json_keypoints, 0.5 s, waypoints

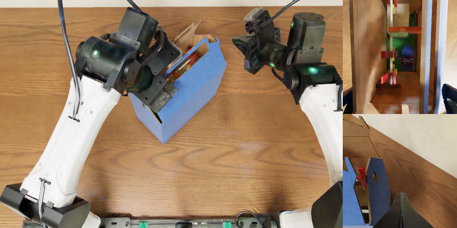R 458 -130 258, 62 61 -49, 70 -72 -1, 0. L 331 77 271, 26 -26 -93, -70 -71 1, 92. Camera 53 36 883, 32 0 -95, 0 -100 0
{"right": {"points": [382.6, -202.7, 316.3, 450.6, -122.4, 257.7, 464.5, -136.8, 257.6]}, "left": {"points": [300.8, 108.3, 382.5, 291.9, 37.1, 271.1, 371.0, 116.9, 270.5]}}

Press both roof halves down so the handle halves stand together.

{"right": {"points": [382.5, -202.6, 316.2, 450.5, -122.4, 257.6, 464.4, -136.8, 257.4]}, "left": {"points": [299.1, 108.4, 382.1, 291.2, 38.8, 270.5, 368.0, 116.0, 270.0]}}
